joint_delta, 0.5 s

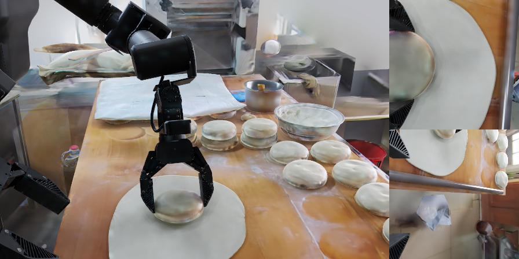R joints 41 -8 -60 -148 -8 60 59, 246 -471 163, 71 10 -70, 14 -99 0, 108. L joints -58 1 -81 -81 44 65 -9, 379 -202 5, 8 -46 -88, -99 -17 0, 102. Camera 389 -865 487, 3 92 -40, 100 -3 0

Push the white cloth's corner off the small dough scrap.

R500500500500500500500499 L479509541449538567520506
